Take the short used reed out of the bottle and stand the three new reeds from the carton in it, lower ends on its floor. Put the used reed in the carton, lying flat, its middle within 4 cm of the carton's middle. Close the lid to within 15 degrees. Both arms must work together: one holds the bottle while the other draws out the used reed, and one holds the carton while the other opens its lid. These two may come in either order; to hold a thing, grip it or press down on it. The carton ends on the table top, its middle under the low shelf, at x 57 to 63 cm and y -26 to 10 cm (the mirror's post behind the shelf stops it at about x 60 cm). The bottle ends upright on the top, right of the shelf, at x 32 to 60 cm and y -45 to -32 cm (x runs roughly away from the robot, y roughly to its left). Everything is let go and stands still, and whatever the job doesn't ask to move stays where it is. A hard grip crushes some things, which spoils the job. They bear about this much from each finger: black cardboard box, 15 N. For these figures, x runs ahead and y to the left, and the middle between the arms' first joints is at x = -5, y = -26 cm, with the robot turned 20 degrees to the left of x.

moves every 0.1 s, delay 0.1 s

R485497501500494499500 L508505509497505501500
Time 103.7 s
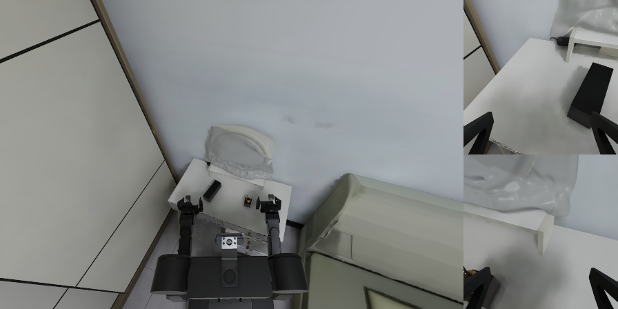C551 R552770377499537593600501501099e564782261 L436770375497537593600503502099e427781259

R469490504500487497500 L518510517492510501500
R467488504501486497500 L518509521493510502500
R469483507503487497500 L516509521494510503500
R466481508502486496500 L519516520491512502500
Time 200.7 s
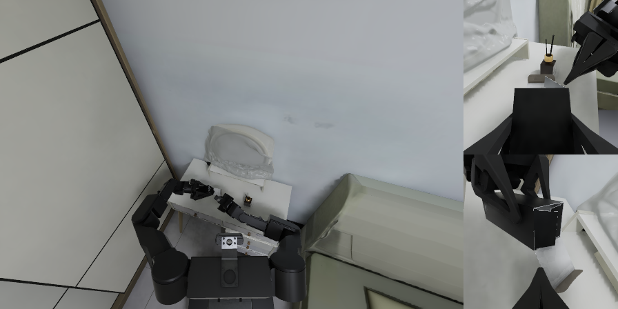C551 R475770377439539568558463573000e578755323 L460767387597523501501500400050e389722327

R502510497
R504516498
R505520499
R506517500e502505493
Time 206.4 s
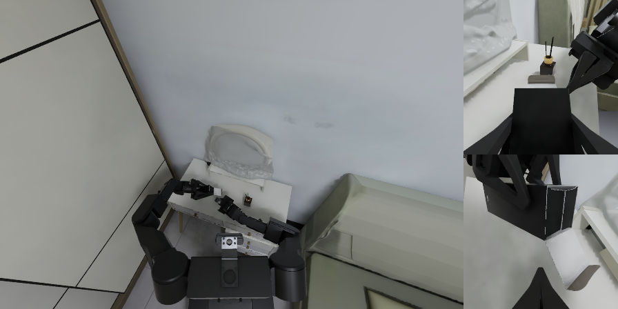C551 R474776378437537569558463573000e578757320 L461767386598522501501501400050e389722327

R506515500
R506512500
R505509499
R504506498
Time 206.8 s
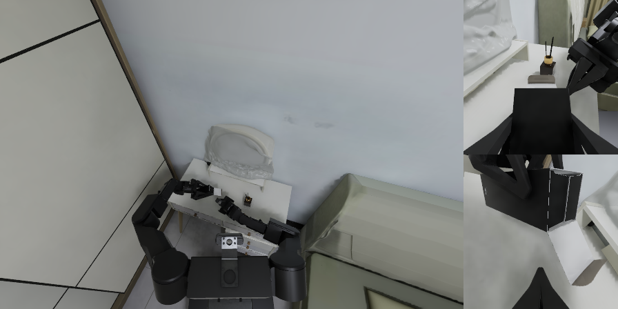C551 R475779378438537569558463573000e578758319 L461767386598522501501501400050e389722327

R504505498
R504505498
R504505498
R504504498
R502501499
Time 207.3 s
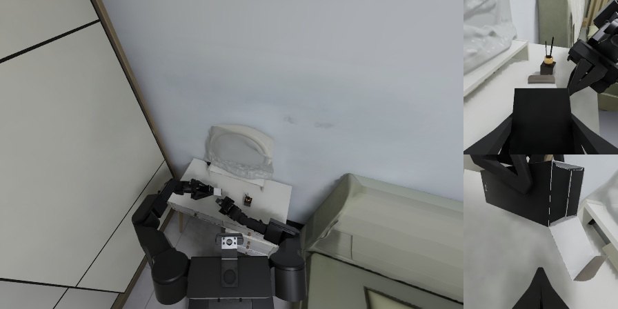C551 R476780378438538569558463573000e578758319 L460767387597522501501501400050e389722327

hold
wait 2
R502495512
R504492525
R511482525
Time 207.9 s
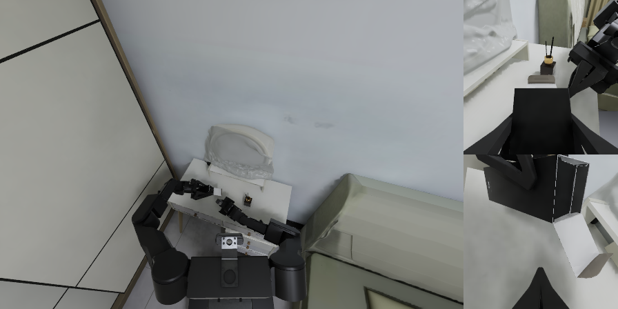C551 R475781377437538568557463574000e578758319 L460767387597522501501501400050e389722327

R515465522502502500500
R508457512
R496454506503500502500
R483455506503499503500
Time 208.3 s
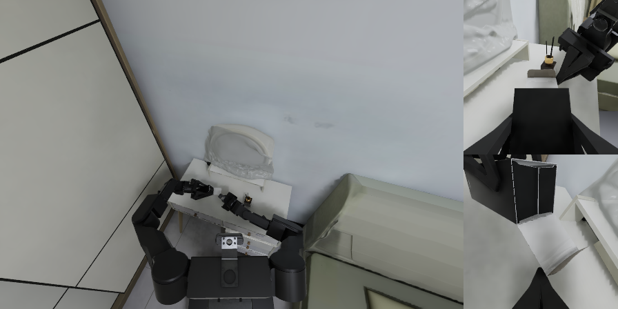C551 R480775382440542568557463574000e581754322 L460767387597522501501501400050e389722327

R476457508503499503500
R470464508503499504500
R470472507502498504500e475500512
R478482507
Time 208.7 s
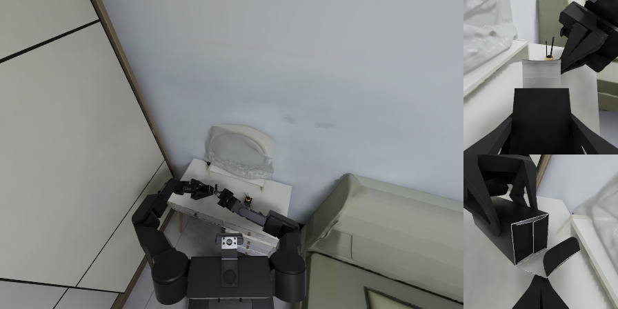C551 R473765383438541567556463574000e576752326 L460767387597522501501501400050e389722327

R485488511
R487492510
R488491510
R489490509
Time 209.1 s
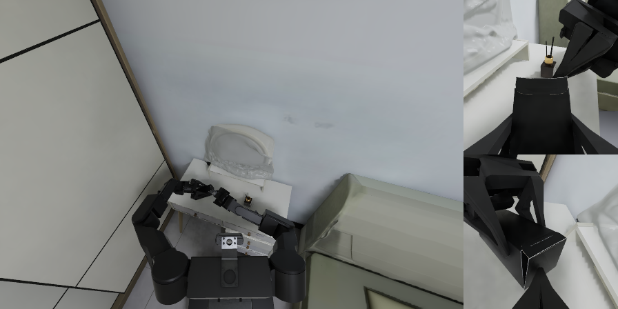C551 R468765384438541567556464574000e571753328 L460767387597522501501501400050e389722327

R490490509
R490491509
R489492508
R488491507
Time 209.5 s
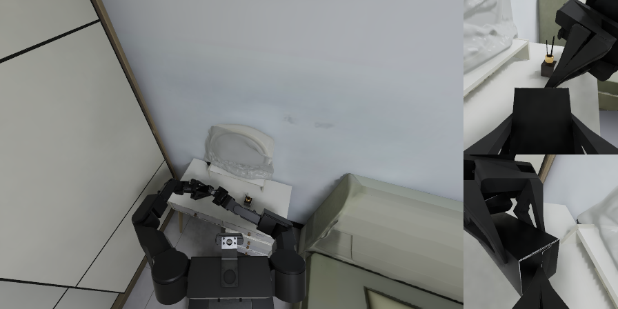C551 R466765386438541567557464574000e569753328 L460767387597523502502500400050e389722327

R490491505
R491490504 L501499499
R491490504 L502499498
R492490504 L502498498
R491490504 L502499498
R492489504 L502499498
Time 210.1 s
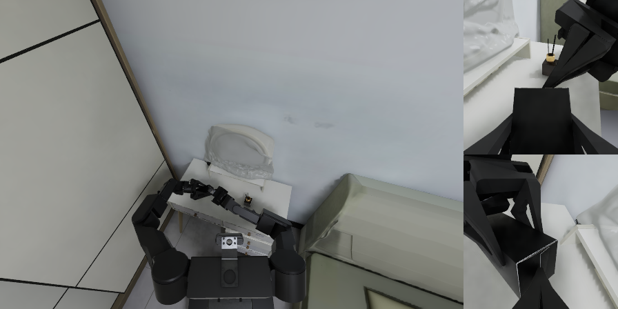C551 R465766387439541568558464573000e568753329 L460767387597523502502500400050e389722327

R493490502 L502499498
R493492500 L502499498
R494493500 L501499498
R494494500 L501499498
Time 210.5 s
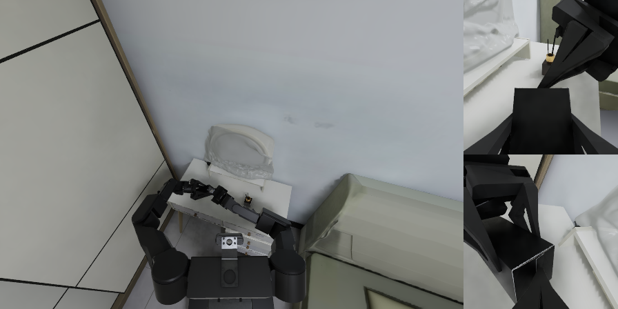C551 R465764388439540568558463573000e567752329 L460767387597523502502500400050e389722327

R494494500 L502499499
R495494499 L502499499
R496496499 L502499499
R497497499 L502499499
R497497498 L502499499
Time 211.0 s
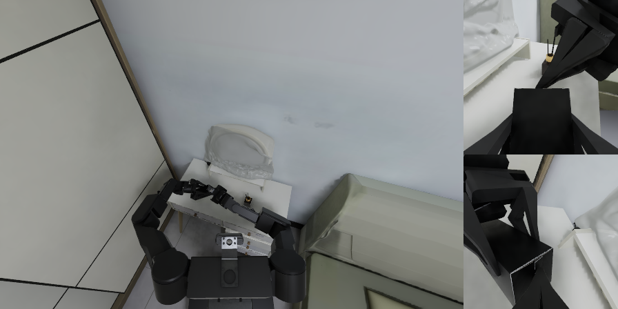C551 R464764388439540568558463573000e567752330 L459767387597523502502500400050e389722327

R508494489501502502514 L502499499
R519490480501504502507 L502499499
R523492474500503502500
R532512478499508503505 L510509507500501506500
R537522484499514504508 L523516511500502513500
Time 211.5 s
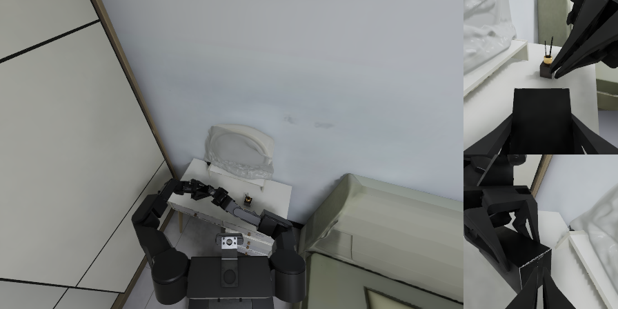C551 R468758383441535573562463569006e569754327 L461767386597524501500501400050e390722328

R530526483497511504505 L529512512500503512500
R530524484498511504510 L527508513502503511500
R535520488500515505510 L522514516502501514500
R532523486498513504506e509522463 L520513514500501512500e524490519
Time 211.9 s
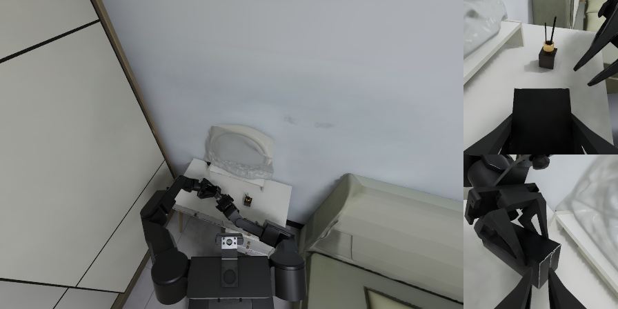C551 R478764379452530582576467556018e572762316 L473773389591541496495501400050e399722334

R531526484497512503511 L524512513500502512500e530489521
R535522486498514505510 L524515516501502515500
R531520487499512504506 L521512515501501512500
R532523486498513504510 L523514514501501513500
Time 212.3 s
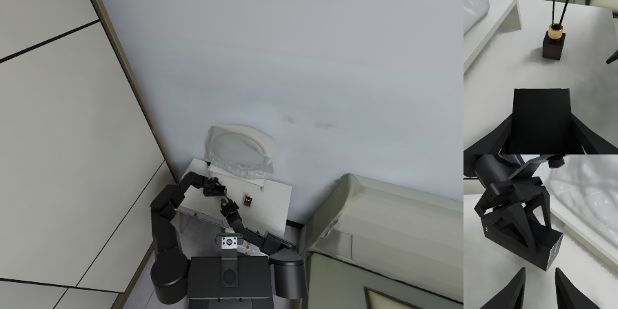C551 R486770375464528589586472543030e573769305 L482779393583555492491500400050e409719341

R538523488499516504510 L521517516501501516500
R531522489498513503505 L517512514501501512500
R525521490497512503500 L511518511501500506500
R526516494499516504500 L499531510500498505500
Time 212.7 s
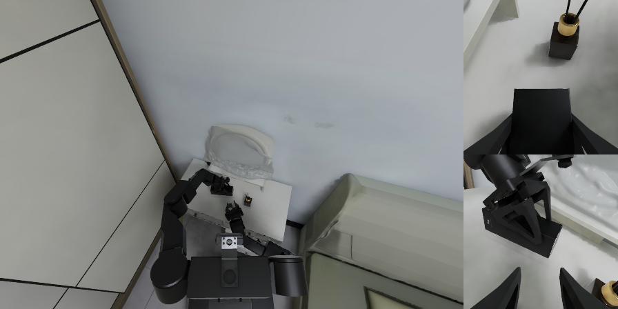C551 R497776371480525595595479525039e573774294 L495785396572568489486500401050e425718348

R520517494498513503500 L493532509499496505500
R520520492497513504500 L496520506500497503500
R529519494498518505500 L494515502
R530521493497520506500e480512470 L491513501499498503500
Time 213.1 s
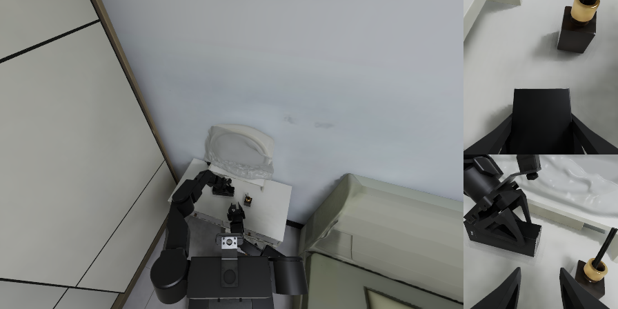C551 R505778370498522597599487505039e568778288 L496792398571570491487500401050e434718350

R527522493497519506500e478510472 L492510501499498503500
R527522493497520506500 L496506501499499501536
R525522495498519505500 L496505501499499501536
R522531499498513503540 L494505502500499502523
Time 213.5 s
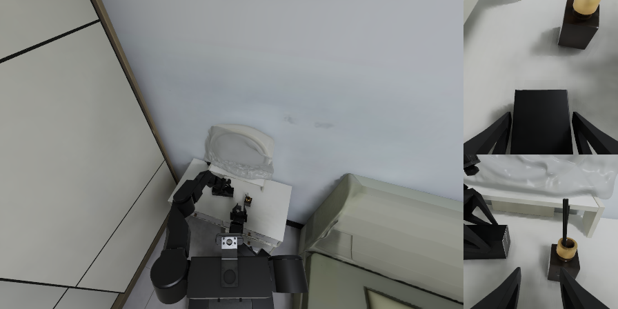C551 R513781369519523596598497482039e559781281 L495793399571570491487500401062e435718350

R521543501496507502540 L494503502500499502505
R523540499495505498531 L495503501
R518526496495504498512 L495487501
R510515494497502499500 L496471499
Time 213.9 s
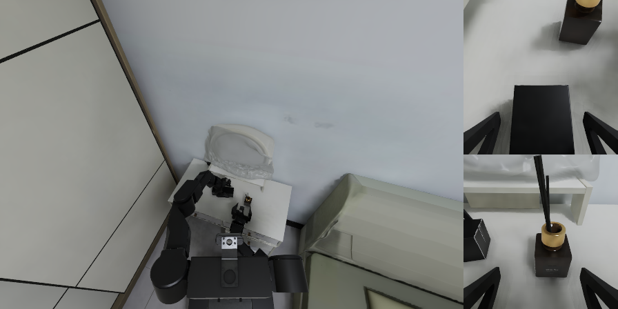C551 R518790372530523593595501469082e555782279 L494795398568573491488498401085e434718350

R508511494497501499500 L496457499501500497500
R507512493497501499500 L494471501502500497500
R508510494 L494481500504494495496
R508511493497501499500 L494487497505486494500
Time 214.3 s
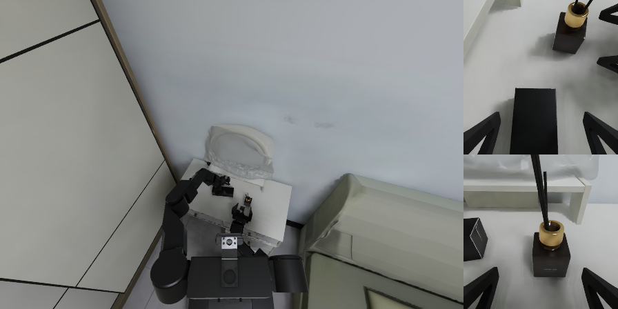C551 R519791372530523592595501469084e555782278 L494785398569572493492498400084e424719347

R507509495 L487492488505485491495
R505505497 L485500481503485492495
R505503499 L491495482504486492495
R504502499e507499505 L495488483506487491495
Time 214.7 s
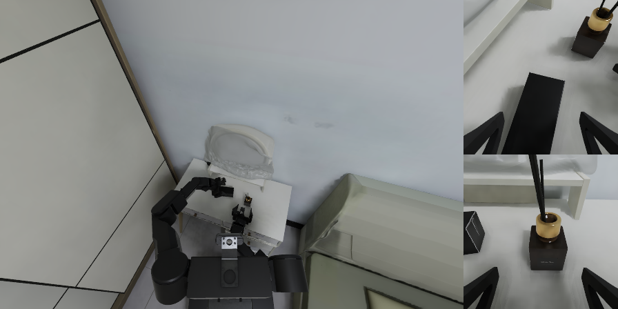C551 R520793371531525592595500468084e555782277 L488785397573566516518504402076e406728336

R503502499e506499505 L492488485506485492495
R499497502 L489492483505485492495
R496496502 L489493483505485492495
R497496502 L489492485505485493495
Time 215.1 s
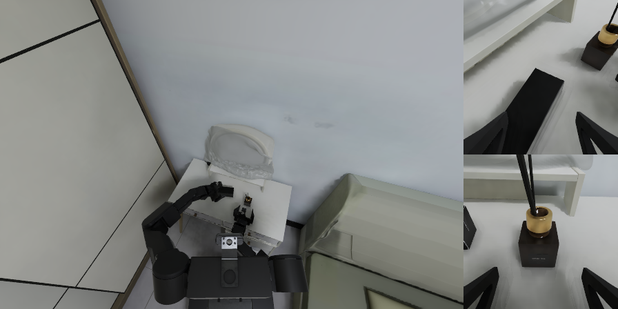C551 R522794370532526591595499467084e557782277 L485783393573557539542508410068e396737323

R497497501 L490492486505485493495
R499497502 L490493488506484492495
R500497502 L492497489505484492495
R500497502 L492500489504485493495
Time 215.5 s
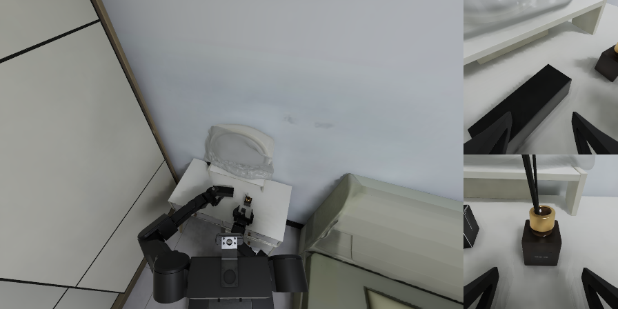C551 R521794370531526591595499468084e557782277 L481783390565546560565508424060e392746312

R499498502 L493504493505484493495
R499498501 L496509495505484493495
L504516495504486492495
L509515497503488493495e524529482
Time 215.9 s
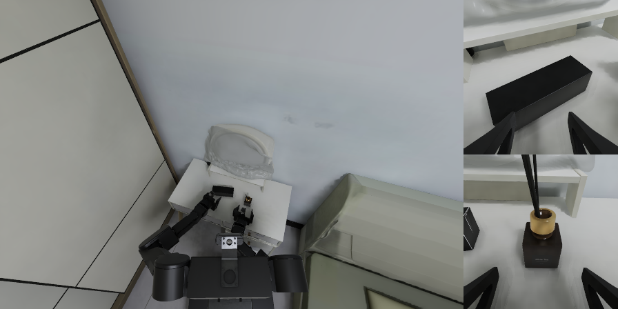C551 R521794370531526592595499468084e557782278 L476787388551537578582507443052e394755302

L505514502502489495495e522524486
L499509504501493497495
Re503499505 L497509503501495498495
Re503499505 L495506505502493498495
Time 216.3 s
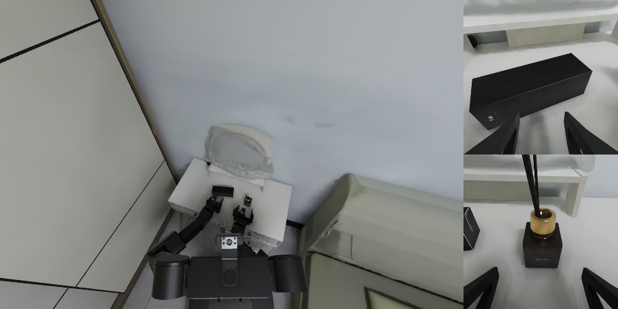C551 R521794370531526592595499468084e557782278 L479792387545532584588503452045e401762298

L499510502500494498500
R504502500 L502509501501495497500
R504502499 L499507503501494498500
R502502499 L498508502501495499500
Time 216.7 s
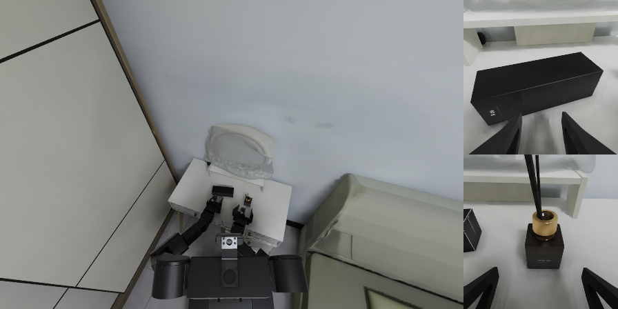C551 R520793370531525592595499468084e557781279 L478795388538528588592501460040e404765296

L499507502501495498500
L498505502500496499500
L499502501
L499499501
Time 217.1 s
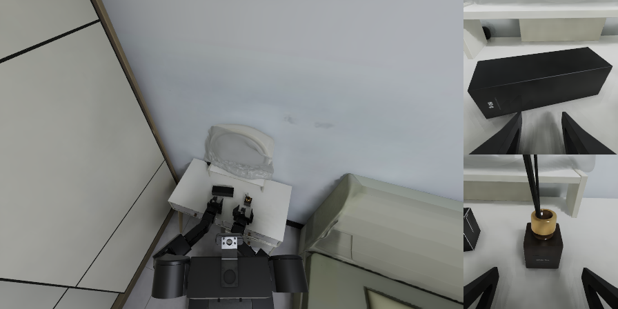C551 R521794370531526592595499468084e557781279 L478798389534527590593500464040e407767295

L498499501
L499499501
hold
hold
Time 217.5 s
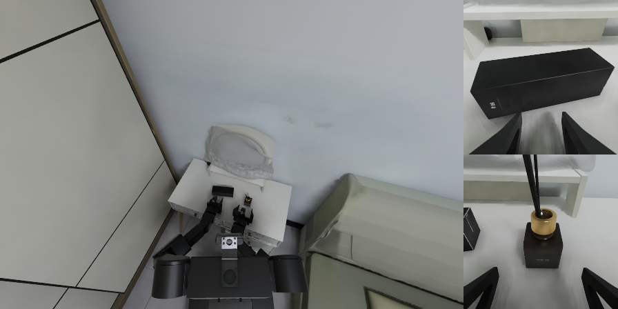C551 R521794370531526592595499468084e557781279 L478797389534527590594501465040e407768295

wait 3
R504499508500501500500 L503500508
R508497515 L507500515
R512498525 L508499518
R515503529 L506495519
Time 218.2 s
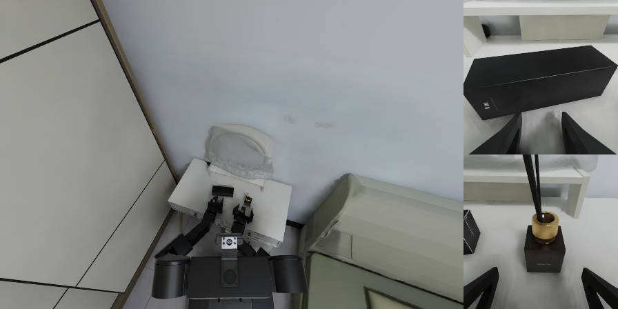C551 R521794372531526591595500468084e558781281 L479799390533528590594500465040e409768296

R514505523500503498491 L503497516
R510505515500503499491 L503497515
R504503507500501500478 L506495520
R502502503499501500483 L508496524
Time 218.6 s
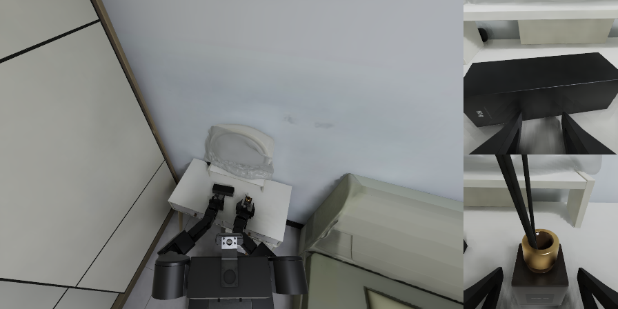C551 R525795381532525591594500467070e558780286 L481799396533527590594501465040e413768301

R500499502500500500470 L508496527
R499498502500500500479 L508496527
R500498502500501500491 L507496527
R499498502501501500491 L507496527
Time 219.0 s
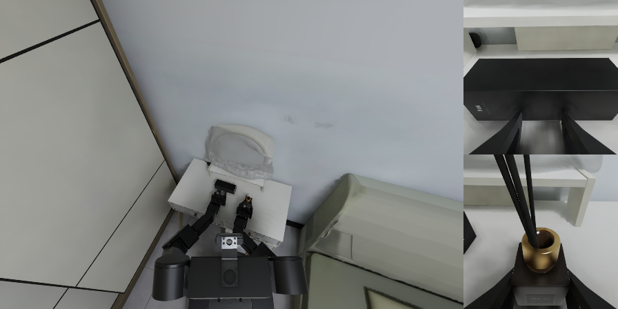C551 R525795381532526591594500467046e559780286 L484799403533528590594501465040e417766307

R499499502501500500491 L507496526
L506496526
R509489497500499500490 L506496526
R518478493500498500490 L505497525
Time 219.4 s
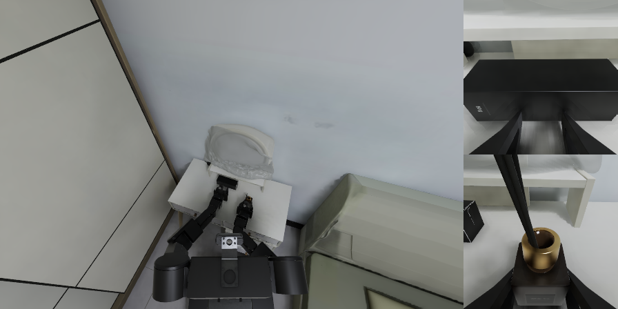C551 R526795381532527591594499467046e560780286 L488798413534527590594501465040e423764314

R520475494502497500490 L503497519
R524483491503496500490 L502496517
R526493486502495500490 L502497517
R533498482501496500490 L503496519
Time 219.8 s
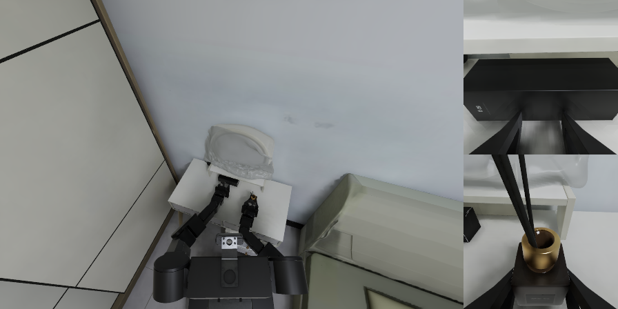C551 R534788380529526592596499471046e570778285 L490799419534527590594501465040e428761319

R539503480500497500490 L504496519
R537499482500496501490 L504497519
R535495483501496501490 L503496519
R536495483501496500490 L501497516
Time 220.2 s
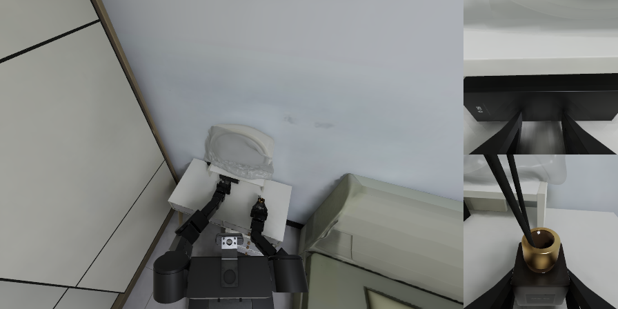C551 R546790376524527593597499475046e582775278 L492798424534527590594501465040e432759324

R536497482500496500490 L500496512
R535497482501496500490 L499496510e506496505
R526504486e519489474 L493495494
R516511489500498500490e508495480 L486494479
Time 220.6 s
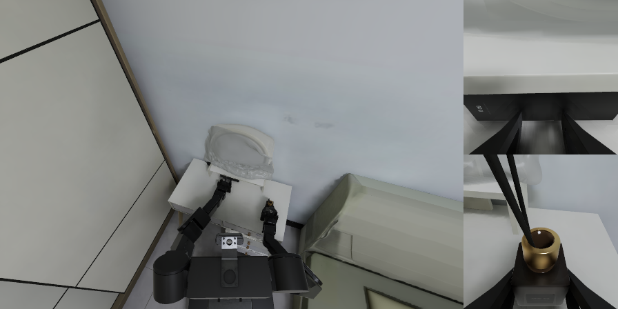C551 R559789371518526595598500481046e596769269 L493799428534528590594500465040e435757326

R509517491 L485492471
R508517492 L477491470
R505514494 L477482473
R502509495 L482478475503501499500
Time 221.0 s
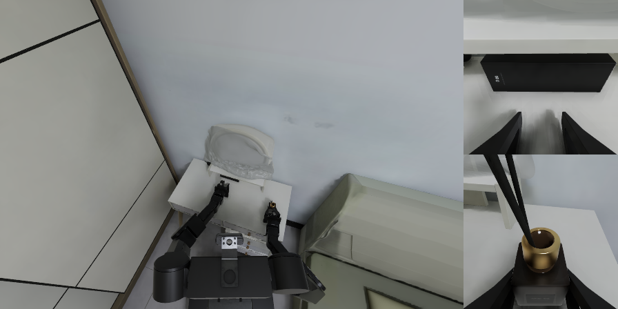C551 R564793369516525595599500483046e598768264 L488798419532529590594500466040e427762318

R502506495 L482476476503501499500
R501505495 L481472477
R501504495 L480472479
R501505495499500500540 L486480489e483501486
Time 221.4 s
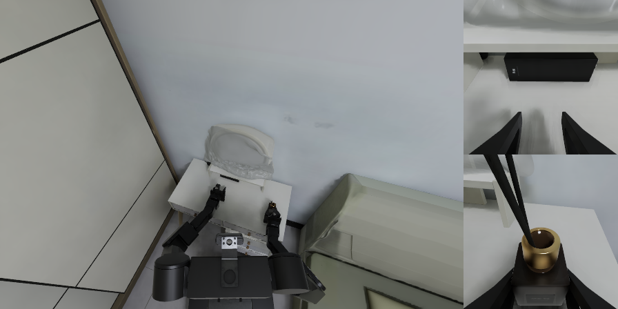C551 R564794369516525595599499483046e598768264 L481791407533528590594499466040e416765308

R500504496499500500540 L494489496e494501493
R500502497499500500529 L498495500
R500502498500500500509 L499496499
R500501498 L499496500
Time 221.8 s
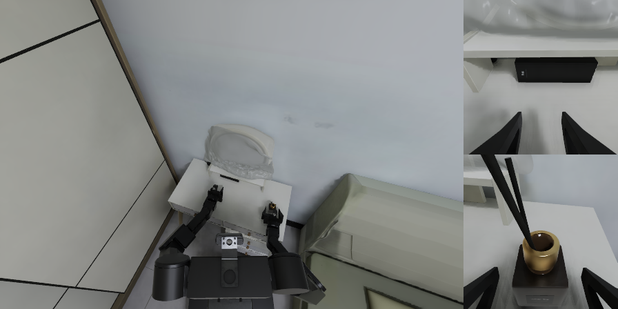C551 R564794368516525595599499483084e598768263 L479789406533527591594500466040e413765305

L499496499
L500497500
L499498500
hold
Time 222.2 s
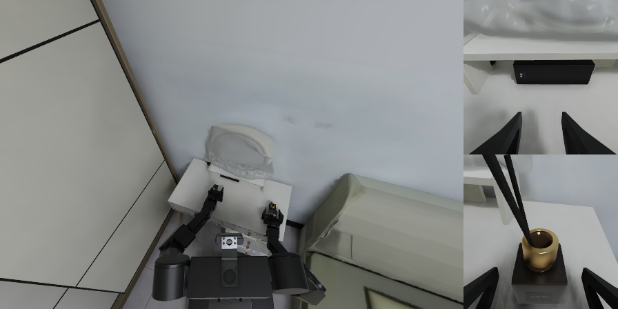C551 R564795368517525595599499483084e598767262 L479788406533526591594500466040e413765305

hold
L498500500
R497496486 L498500500
R495492473
R491488468
R493487482
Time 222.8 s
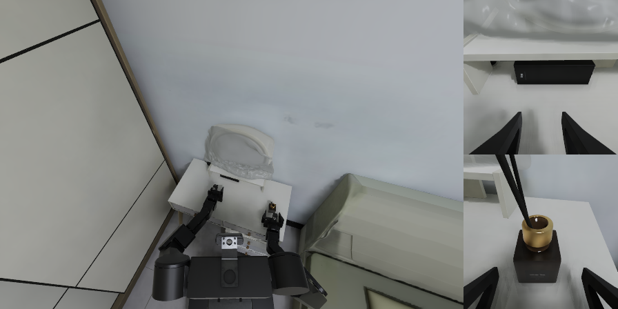C551 R564795361518526595598500482084e598767258 L479787405533526591594500465040e413765305

R495483489
R495483489
R494485487
R494488489
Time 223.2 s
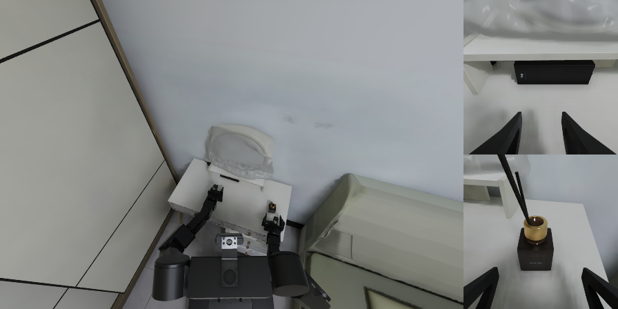C551 R564791356518526595598500481084e600766254 L479787405533526591594500465040e412765305

R494487493
R495489494
R495490494
R496491493
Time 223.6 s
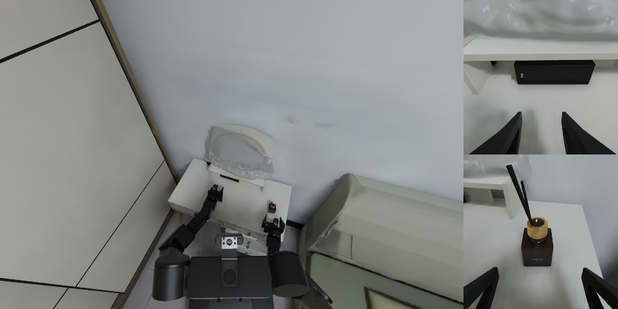C551 R563788353518526595598500482084e600765252 L479787405533526591594500465040e412765305

R496491493
R496492494
R496493497
R497494499
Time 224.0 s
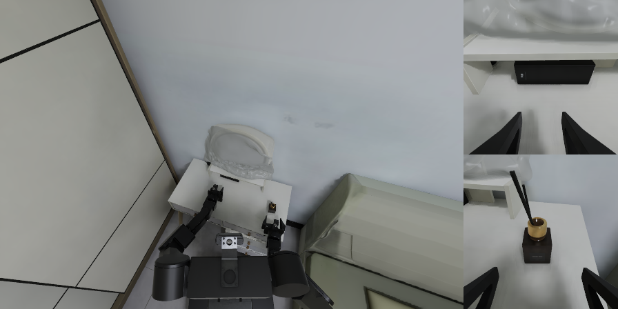C551 R562786351518526595598500482084e601764250 L479787405533526591594500465040e412765305

R498495500
R498496500
R498496500
R498496500
R498496500
R498498500
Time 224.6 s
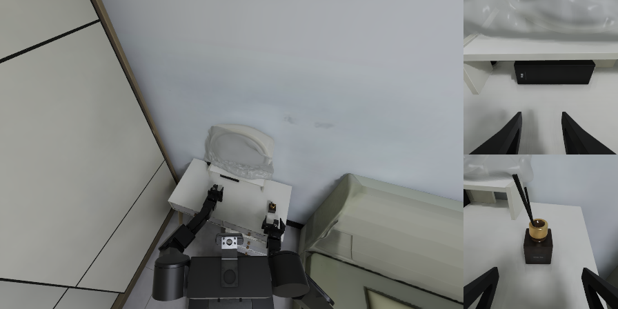C551 R562785350517525595598500483084e601764250 L479787405533526591594500465040e412765305

hold
hold
hold
hold
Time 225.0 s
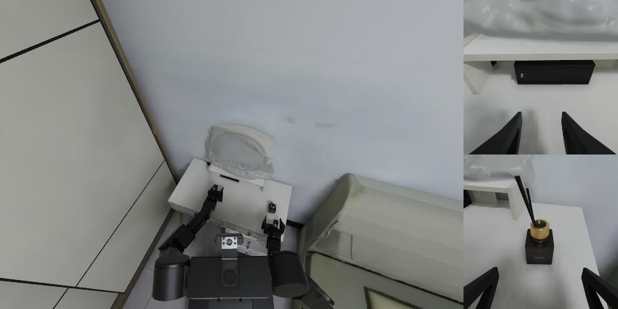C551 R561785350516525595599500483084e601764250 L479787405533526591594500465040e412765305

hold
hold
hold
hold
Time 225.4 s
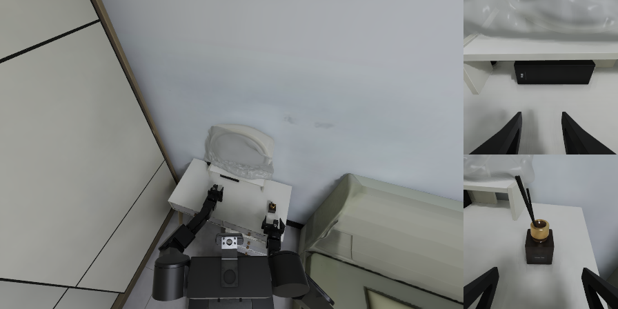C551 R561785350516525595599500483084e601764250 L479787405533526591594500465040e412765305

hold
hold
hold
hold
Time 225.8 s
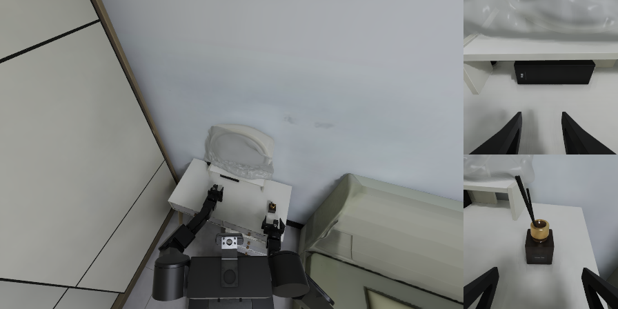C551 R561785350516525595599500483084e601764250 L479787405533526591594500465040e412765305

done
